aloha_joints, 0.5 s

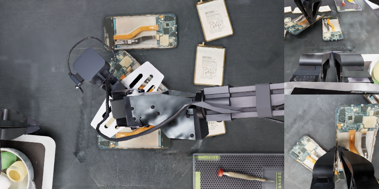R joints 5 29 -4 -8 57 52, -15 31 47, 10 15 -98, 74 -67 -3, 1. L joints -30 -20 83 -36 -37 20, -68 204 82, -9 -86 -49, -99 11 -1, 0. Camera -26 -17 865, 2 2 -100, 0 -100 -2
[-0.527, -0.347, 1.443, -0.635, -0.639, 0.349, 0.00, 0.082, 0.512, -0.061, -0.134, 0.986, 0.911, 0.02]

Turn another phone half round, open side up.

[-0.527, -0.347, 1.443, -0.635, -0.639, 0.349, 0.00, 0.071, 0.586, -0.163, -0.175, 1.089, 1.303, 0.00]
